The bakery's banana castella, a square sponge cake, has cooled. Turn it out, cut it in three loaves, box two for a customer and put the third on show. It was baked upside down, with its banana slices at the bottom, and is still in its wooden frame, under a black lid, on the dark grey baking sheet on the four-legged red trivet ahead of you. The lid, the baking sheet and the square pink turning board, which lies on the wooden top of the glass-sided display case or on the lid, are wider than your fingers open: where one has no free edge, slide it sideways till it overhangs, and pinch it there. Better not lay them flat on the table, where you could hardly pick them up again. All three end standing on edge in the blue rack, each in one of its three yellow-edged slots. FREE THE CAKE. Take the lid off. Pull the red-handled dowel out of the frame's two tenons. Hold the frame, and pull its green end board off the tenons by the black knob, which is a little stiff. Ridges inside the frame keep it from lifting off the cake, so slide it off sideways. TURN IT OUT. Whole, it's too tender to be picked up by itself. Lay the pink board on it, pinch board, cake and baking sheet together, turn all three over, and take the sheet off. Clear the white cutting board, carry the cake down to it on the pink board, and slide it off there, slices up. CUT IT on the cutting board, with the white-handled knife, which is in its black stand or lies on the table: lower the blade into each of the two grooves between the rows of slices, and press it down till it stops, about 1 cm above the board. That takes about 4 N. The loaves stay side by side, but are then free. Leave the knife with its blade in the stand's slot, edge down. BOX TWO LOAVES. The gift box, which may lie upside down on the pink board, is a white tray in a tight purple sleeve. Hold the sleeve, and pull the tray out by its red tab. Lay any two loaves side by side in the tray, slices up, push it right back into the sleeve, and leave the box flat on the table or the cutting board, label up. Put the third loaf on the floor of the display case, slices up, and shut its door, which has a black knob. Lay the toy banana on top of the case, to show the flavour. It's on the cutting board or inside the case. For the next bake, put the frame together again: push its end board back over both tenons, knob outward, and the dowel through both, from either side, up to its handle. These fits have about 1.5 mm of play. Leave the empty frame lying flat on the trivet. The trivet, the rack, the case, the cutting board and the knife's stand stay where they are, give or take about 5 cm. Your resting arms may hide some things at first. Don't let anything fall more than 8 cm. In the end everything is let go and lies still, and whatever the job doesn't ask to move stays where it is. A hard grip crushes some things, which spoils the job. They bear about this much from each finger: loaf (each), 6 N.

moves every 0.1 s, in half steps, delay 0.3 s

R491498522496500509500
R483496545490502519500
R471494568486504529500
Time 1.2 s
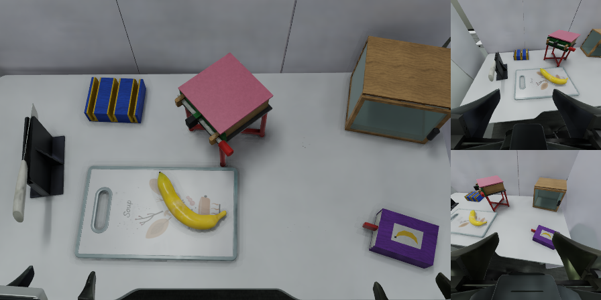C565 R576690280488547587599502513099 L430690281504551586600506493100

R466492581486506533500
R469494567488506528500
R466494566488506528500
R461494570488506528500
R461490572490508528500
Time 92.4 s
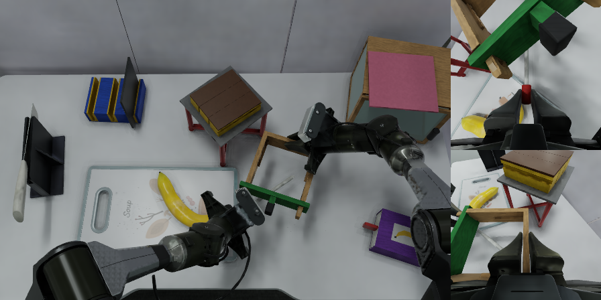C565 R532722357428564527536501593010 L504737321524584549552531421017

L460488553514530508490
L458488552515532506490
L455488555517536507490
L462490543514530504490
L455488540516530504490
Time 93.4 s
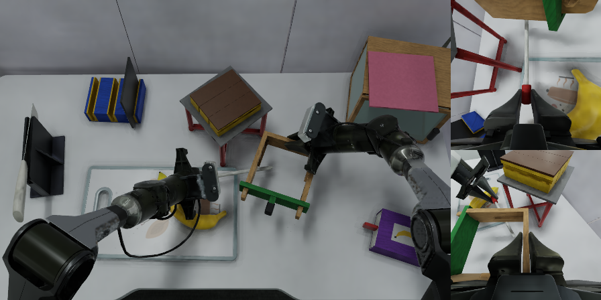C565 R532722357428564527536501593010 L484737343537578550510550414017

L445462518534534497490
L449460513533532494490
L467466506525524493490
L472464499525524491490
L470460494531526489490
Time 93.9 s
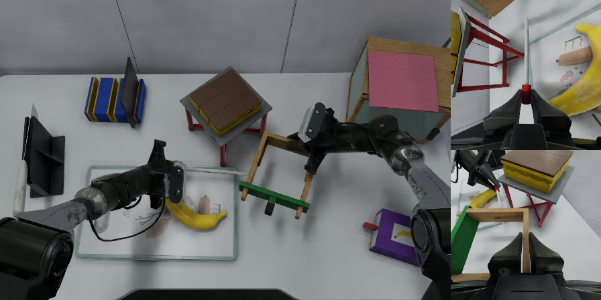C565 R532722357428564527536501593010 L472734348549570552488565425017

L477456488534528486490
L485454485537528485490
L497460481531526487490
L507466479529524488490
L507478483517516492490
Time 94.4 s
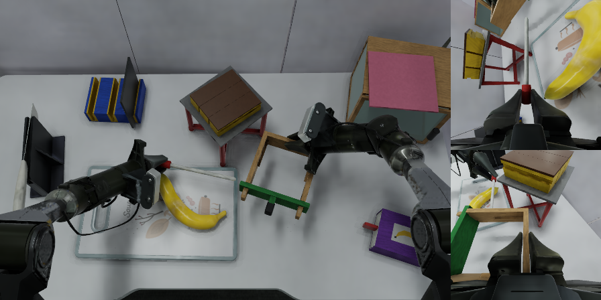C565 R532722357428564527536501593010 L464728348563555555482579441017

L505486489509508495490
L502492494
L502496494
L501496494
L501496494
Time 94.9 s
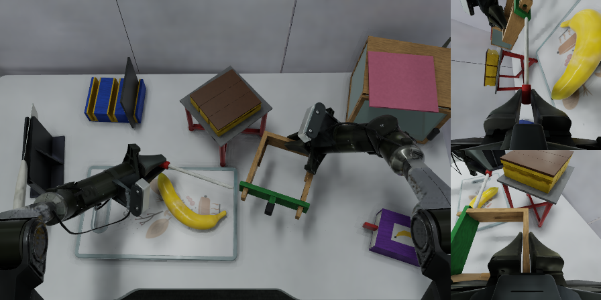C565 R532722357428564527536501593010 L465724346572544554481587455017

L502496496
L501496498
L500496500
hold
hold
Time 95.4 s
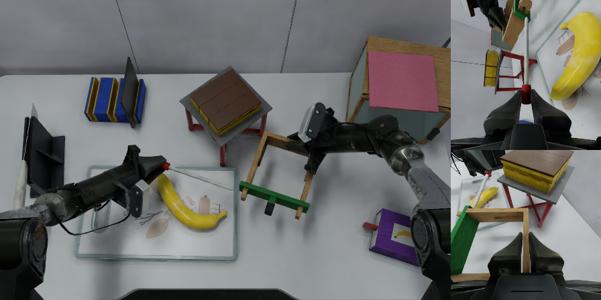C565 R532722357428564527536501593010 L465724345573543553481587455017

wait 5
L507500499
L512500498499500497490
L515500495
L519500495
L522500494
L519500497
L517502496
L517502496
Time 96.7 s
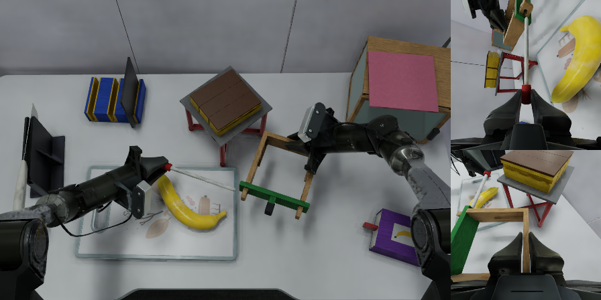C565 R532722357428564527536501593010 L467723344573542553482587455017

L517504496
L517504496
L515504495
L515504495
L518504494
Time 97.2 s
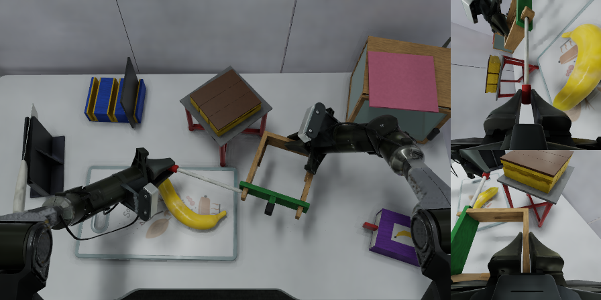C565 R532722357428564527536501593010 L470723343574542553483588455017

L519504495
L519502495
L519502495
L518504494
L518504494
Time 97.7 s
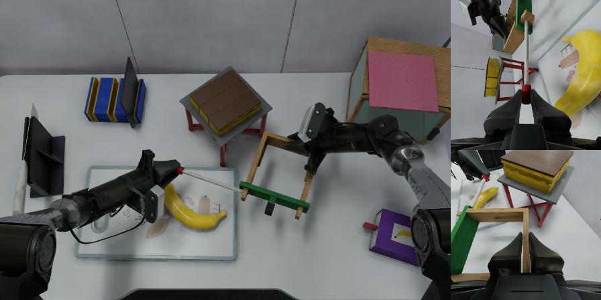C565 R532722357428564527535501593010 L473723342573542553483588455017

L518504494
L518502494
L518504494
L518504494497498501490
L518504494
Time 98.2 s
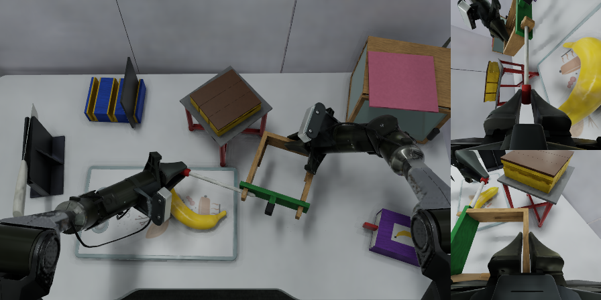C565 R532722357428564527535501593010 L477723341574542553483588455017

L518502494
L518502494
L518502494
L518502494
L515502495
